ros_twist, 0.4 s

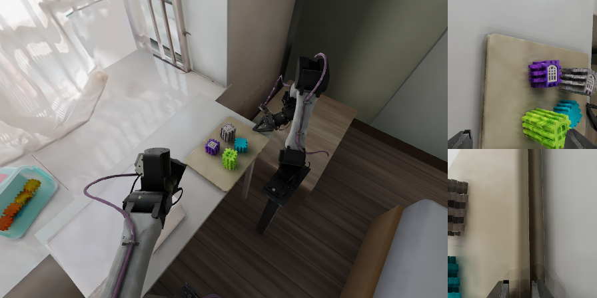R 230 -431 18, 57 69 -45, 0 -55 -84, 11. L 250 8 231, 48 -55 -69, 9 -75 66, 45. Camera -88 171 861, 36 -42 -83, -76 -65 0

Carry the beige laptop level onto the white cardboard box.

right_twist: {linear: {x: -0.002, y: -0.014, z: -0.002}, angular: {x: 0.00, y: 0.00, z: -0.01}}
right_gripper: {position: 0.000}
left_twist: {linear: {x: 0.005, y: -0.067, z: -0.090}, angular: {x: -0.18, y: 0.02, z: 0.02}}
left_gripper: {position: 0.045}
